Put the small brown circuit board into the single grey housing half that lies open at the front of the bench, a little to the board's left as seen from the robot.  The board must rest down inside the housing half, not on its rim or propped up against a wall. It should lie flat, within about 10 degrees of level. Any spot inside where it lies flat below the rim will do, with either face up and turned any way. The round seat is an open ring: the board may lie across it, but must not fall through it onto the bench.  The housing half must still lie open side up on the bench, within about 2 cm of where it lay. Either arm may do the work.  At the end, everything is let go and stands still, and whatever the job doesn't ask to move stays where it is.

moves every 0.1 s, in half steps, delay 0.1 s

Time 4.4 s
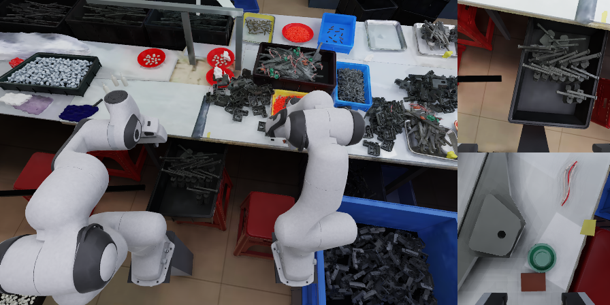C561 R577785430500600499519499402036e570650352 L416715377500600502600500503078e417631260

R502494499
R501494497
R501494497
R500494496
R500494496
R500494496
R500494496
R498504497
R496514497500498500500
R496522497
R496530497
R496536497
R497534499
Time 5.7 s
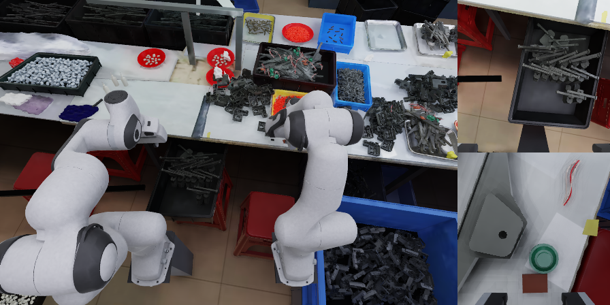C561 R577786431500600500519499402036e569650352 L416715377500600502600500503078e417631260

R497534499
R497534502
R497530502
R496528505
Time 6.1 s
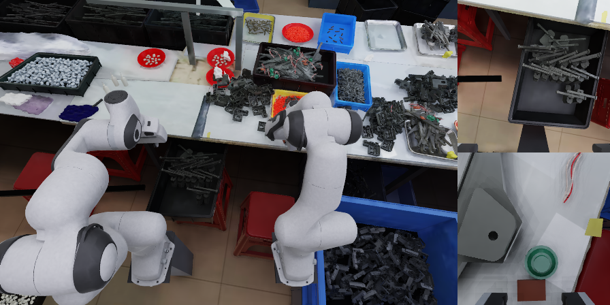C561 R577788430501600499519499402036e569652354 L416715377500600502600500503078e417631260

R496528505
R497524506
R495522507
R495518507
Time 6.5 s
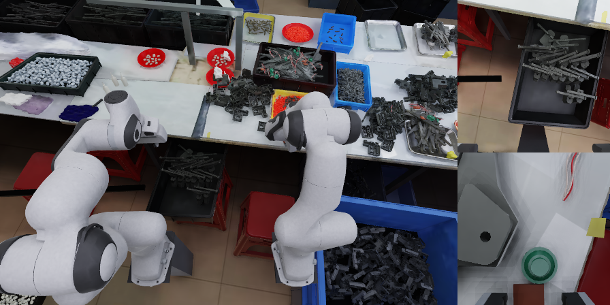C561 R577790430501600499519499402036e569653354 L416715377500600502600500503078e417631260

R495516507
R495516507
R495516507
R495516507
R497512506
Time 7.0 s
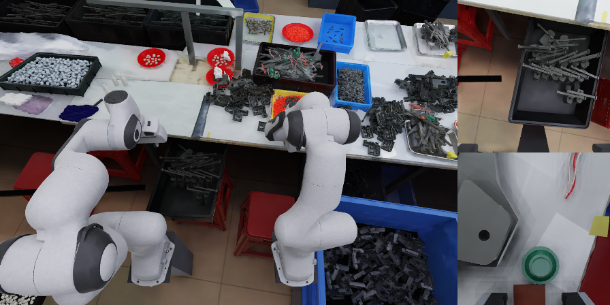C561 R577791430501600499519499402036e569653355 L416715377500600502600500503078e417631260

R500508504
R502502503
hold
hold
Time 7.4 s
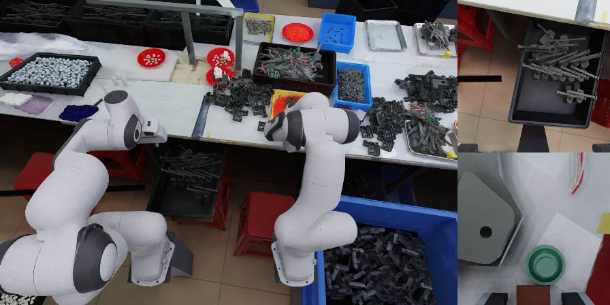C561 R576792430500600500520500402036e569654356 L416715377500600502600500503078e417631260

hold
hold
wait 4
R501502502500500500485
R501502502500500500485
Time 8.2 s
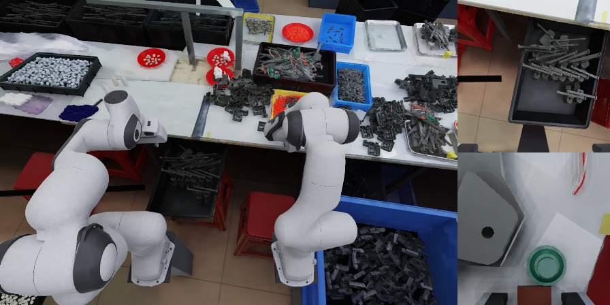C561 R576792431500600500520500402030e569654356 L416715377500600502600500503078e417631260

hold
R502502492
R501502490
R501502490
R501500490
R501500490
R501492490
R501484490
R495460498
R487436505
R462426526498492501500
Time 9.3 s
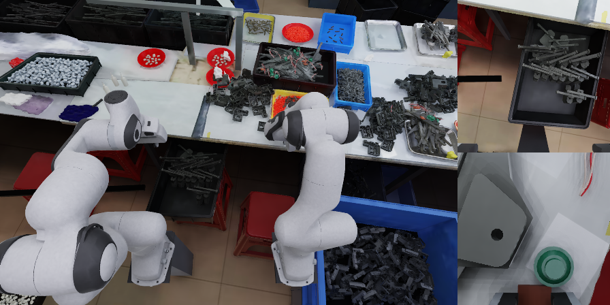C561 R576792431500600500520500402021e569654356 L416715377500600502600500503078e417631260

R437416552500482500500
R417426572502462499500
R407440583502444499500
R414458580501424497500
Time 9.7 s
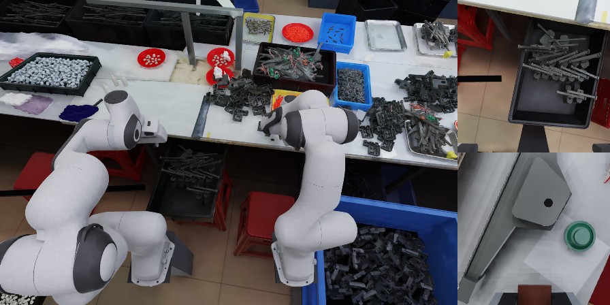C561 R570786436498600499527500404021e568653355 L416715377500600502600500503078e417631260

R427476578502410495500
R445492573503400494500
R456500568503396494500
R469502559502396495500
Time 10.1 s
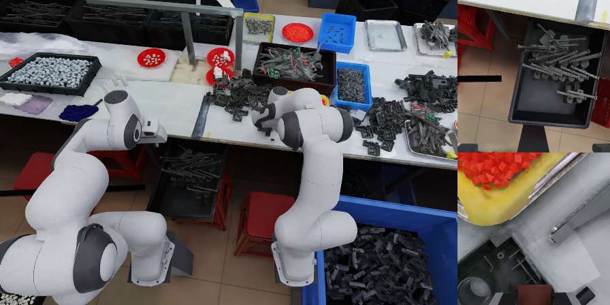C561 R555783446497600500569502428021e566656357 L416715377500600502600500503078e417631260

R475498553502396495500
R483494547503406494500
R486490540503414494500
R493488532503434494500
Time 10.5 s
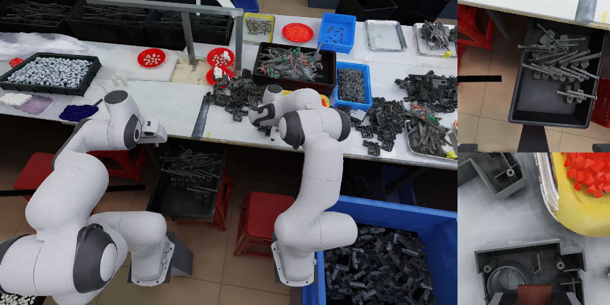C561 R551785452497600499596503471021e568661361 L416715377500600502600500503078e417631260

R495486528502450492500
R499484523502470492500
R502484520502482492500
R503482517502490492500
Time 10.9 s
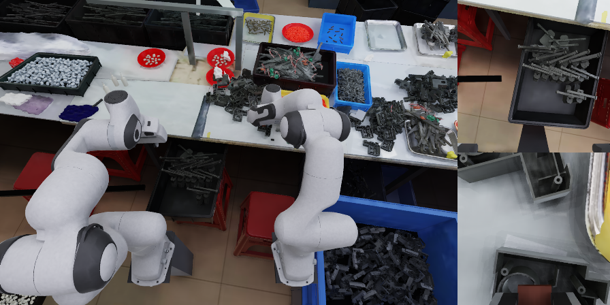C561 R549787453497600499600503494021e569664363 L416715377500600502600500503078e417631260

R504480516502494492500
R504478516502496492500
R504478516503496494500
R503478514502496492500
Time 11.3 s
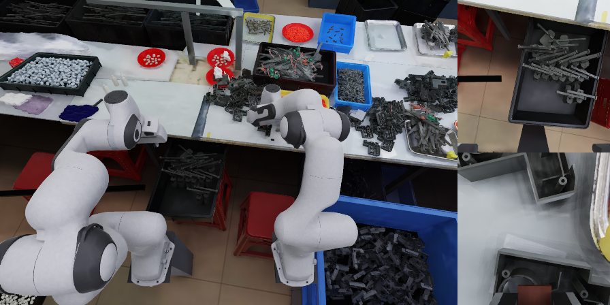C561 R549787454497600499600503496021e569664363 L416715377500600502600500503078e417631260

R504480511502498495500
R501484506
R501490502
R501494497
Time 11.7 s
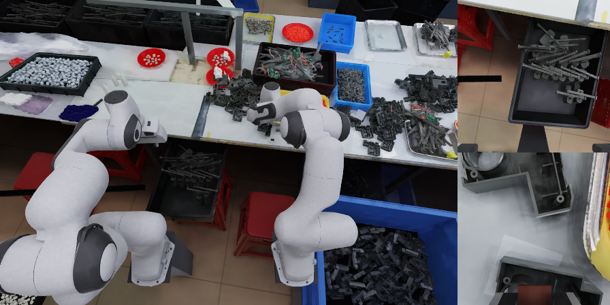C561 R550785456499600500600501499021e569664363 L416715377500600502600500503078e417631260

R500496496
R500496496
R500496496
R500496496
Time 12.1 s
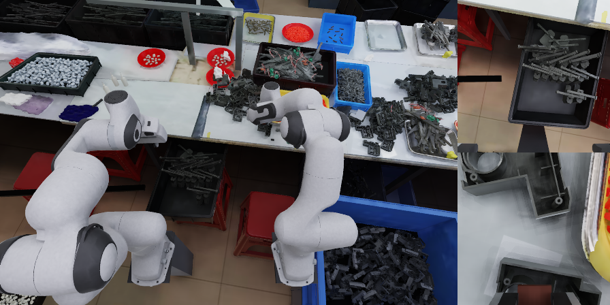C561 R550785456500600500600500498021e569664363 L416715377500600502600500503078e417631260

R500496496
R502496495
R502496495
R502498495
R502498495
R502500495
R500500496
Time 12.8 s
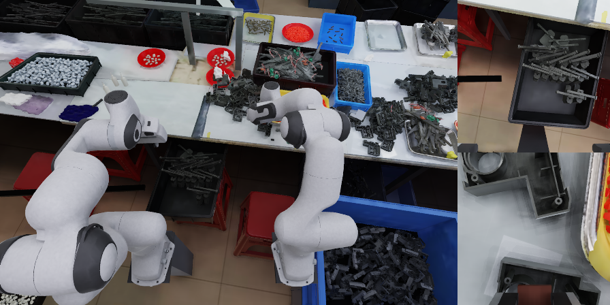C561 R550784456500600500600500497021e569664363 L416715377500600502600500503078e417631260

hold
hold
hold
hold
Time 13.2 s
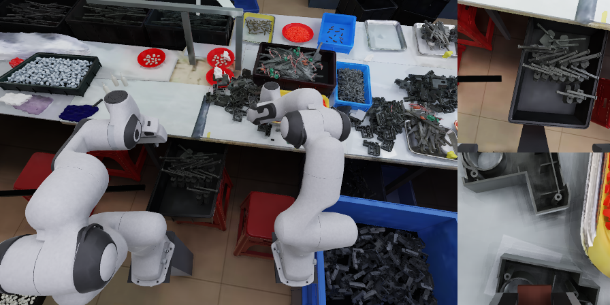C561 R550784455500600499600500498021e569663362 L416715377500600502600500503078e417631260

hold
R500504500502498499500
R500506496
R500508496
R500508496
R499510498
R498512501
R499514503
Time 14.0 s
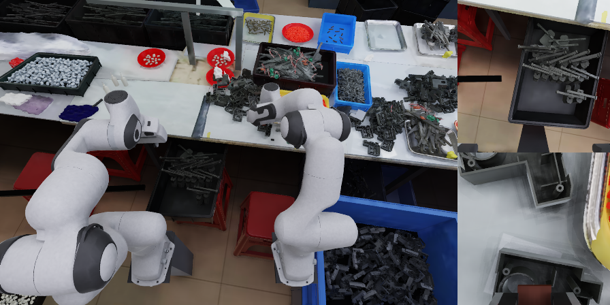C561 R550785454500600498600500498021e569663362 L416715377500600502600500503078e417631260

R500514504
R499516507
R499516507
R500516509
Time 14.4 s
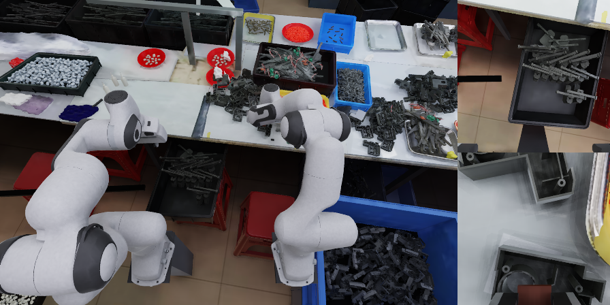C561 R550786453500600498600500498021e569663362 L416715377500600502600500503078e417631260

R500514509
R500514509
R501514511
R500514509
R500514509
R499514507
R498510505
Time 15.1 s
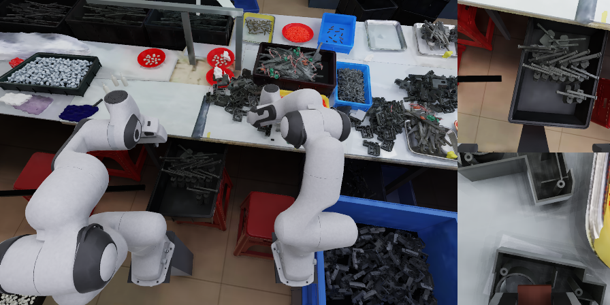C561 R550786453500600500600500498021e569664362 L416715377500600502600500503078e417631260

R497506506
R497502506
R497500506
R498500505
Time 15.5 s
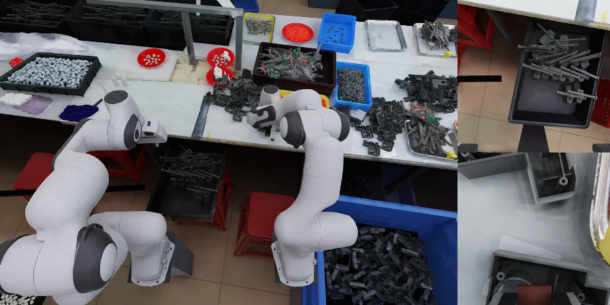C561 R550788454500600500600500499021e569664363 L416715377500600502600500503078e417631260

R501500506
R502500503
hold
hold
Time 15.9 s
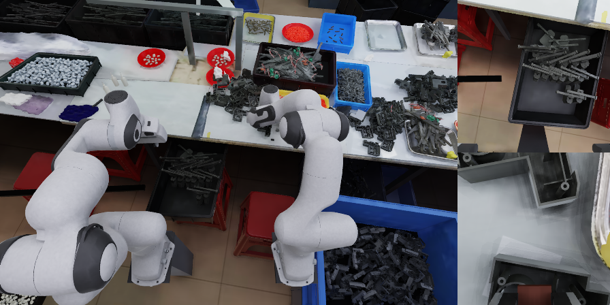C561 R550788454500600501600500498021e569665363 L416715377500600502600500503078e417631260

hold
hold
R499500498
hold
R497500499
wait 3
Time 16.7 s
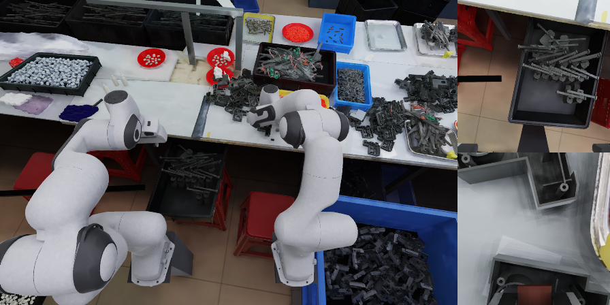C561 R549788454500600500600500498021e569665363 L416715377500600502600500503078e417631260

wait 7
R497500499
hold
hold
hold
R498500501498500501506
R498500501498500501506
R498500501500500500505
hold
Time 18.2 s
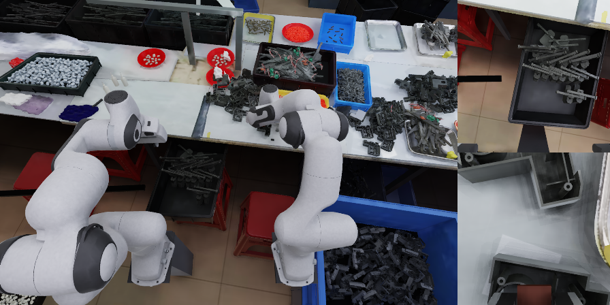C561 R549788454501600500600499499023e569665363 L416715377500600502600500503078e417631260

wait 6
R500498500
R500494500
R500486500
R500478500
R500462500
R502448499
R503430496
R504414491
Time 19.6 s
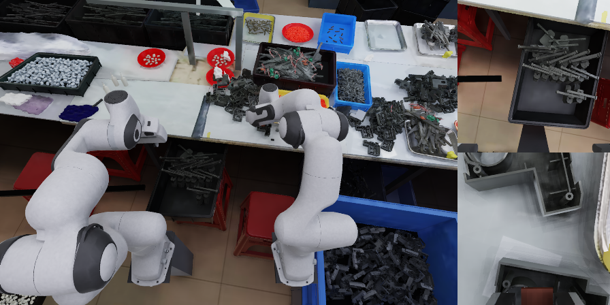C561 R549786456500600501600500499024e568664363 L416715377500600502600500503078e417631260

R505408488
R505406484
R505418481497500502540
R505428476496500505540
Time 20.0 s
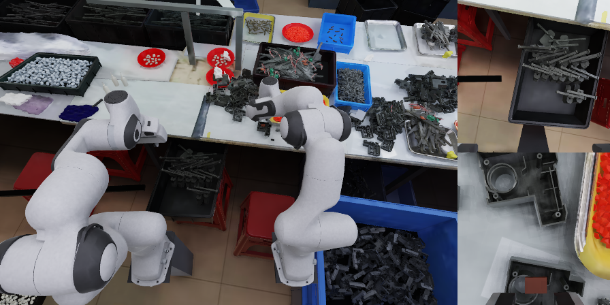C561 R548776457502600501600498499032e568660360 L416715377500600502600500503078e417631260

R504444475496500505540
R506454474496500505518
R505464472496500505507
R503470473496500505500
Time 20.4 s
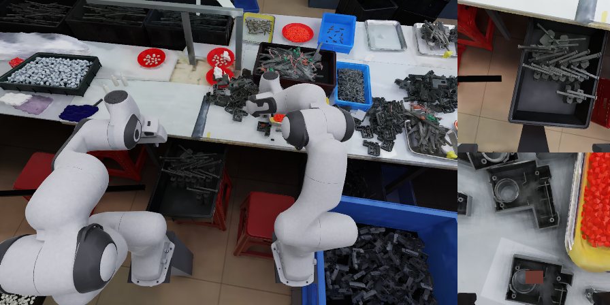C561 R549770458502600502600498499077e569657358 L416715377500600502600500503078e417631260

R502474471496500505500
R502476471496500505500
R502476471496500505500
R503476473496500505500
R503476473496500505500
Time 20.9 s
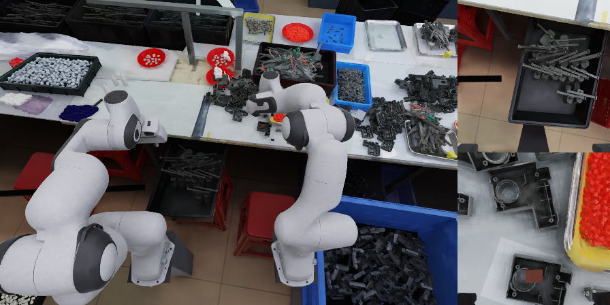C561 R549769458502600502600498499077e569657358 L416715377500600502600500503078e417631260

R504478475
R504484479
R504492486
R502500495
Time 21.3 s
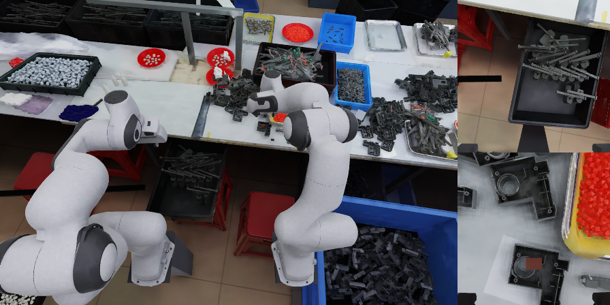C561 R549766455501600500600499499077e569654355 L416715377500600502600500503078e417631260

R499506503
R498508505
R498506508
R498506508
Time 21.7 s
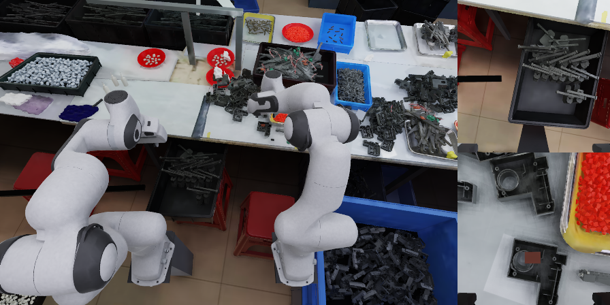C561 R549765453501600499600499499077e569652354 L416715377500600502600500503078e417631260

R498506508
R498506508
R498506508
R498506508
R498506508
R498504508
R499502510
R498502508
R498500505
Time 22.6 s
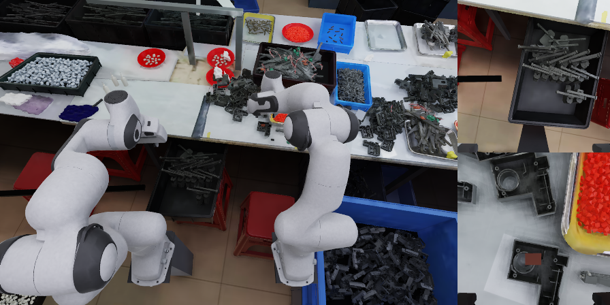C561 R549766454500600499600500499077e569653355 L416715377500600502600500503078e417631260

hold
hold
hold
hold
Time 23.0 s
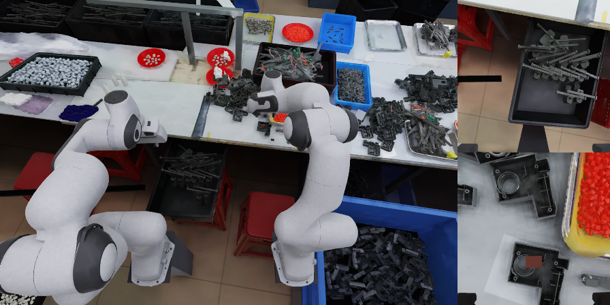C561 R549766455500600500600500499077e569654355 L416715377500600502600500503078e417631260

hold
hold
hold
hold
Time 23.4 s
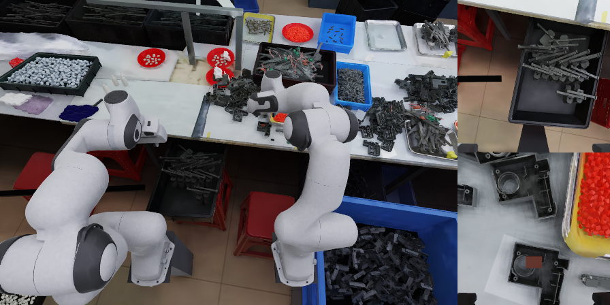C561 R549766455500600500600500499077e569654355 L416715377500600502600500503078e417631260

hold
hold
hold
hold
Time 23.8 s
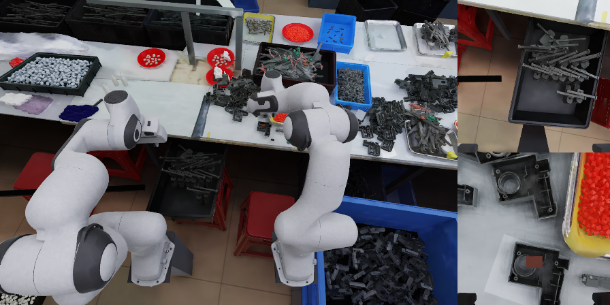C561 R549766455500600500600500499077e569654355 L416715377500600502600500503078e417631260

hold
hold
hold
hold
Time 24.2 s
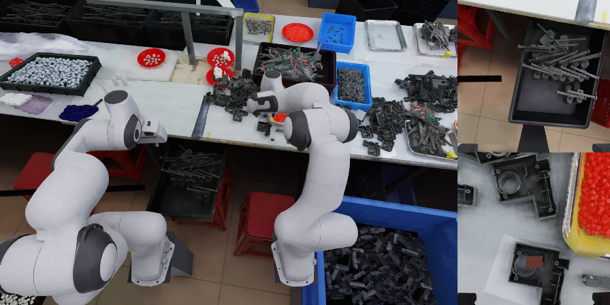C561 R549766455500600500600500499077e569654355 L416715377500600502600500503078e417631260

done
